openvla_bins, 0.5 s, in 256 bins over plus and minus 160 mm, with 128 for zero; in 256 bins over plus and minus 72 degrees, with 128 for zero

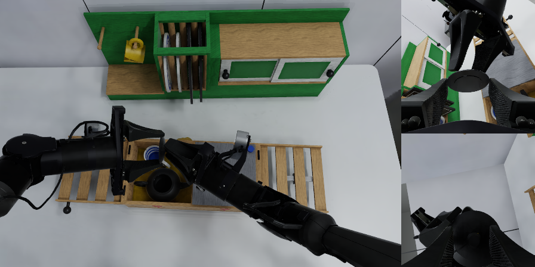R -52 30 582, -83 -49 26, -4 51 86, 31. L -84 28 586, 89 -6 45, -10 94 32, 53. Camera 799, 0 -35 -94

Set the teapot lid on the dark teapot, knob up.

128 128 128 128 128 128 9 128 127 128 128 128 128 119
